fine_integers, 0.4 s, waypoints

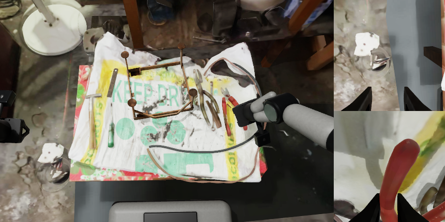R 473 -251 65, 33 4 -94, -34 94 -8, 16. L 400 454 132, 27 -1 -96, -6 -100 0, 30. Camera 183 13 833, 37 -1 -93, -2 -100 0
47271,-25060,6480,-5014,27570,-315,1569,39997,45435,13242,31054,-961,4206,2952

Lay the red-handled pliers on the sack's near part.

47690,-25108,6975,-4964,27453,-369,0,40003,45440,13246,31062,-976,4194,2965
